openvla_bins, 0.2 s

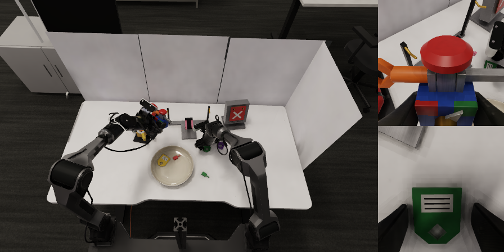R 88 98 1154, -10 42 90, 89 -37 27, 61. L -132 -17 990, 52 -3 85, 74 50 -44, 48. Camera 1028, 1 -55 -83

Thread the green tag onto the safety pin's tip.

127 128 128 128 128 128 158 128 128 128 128 128 128 95
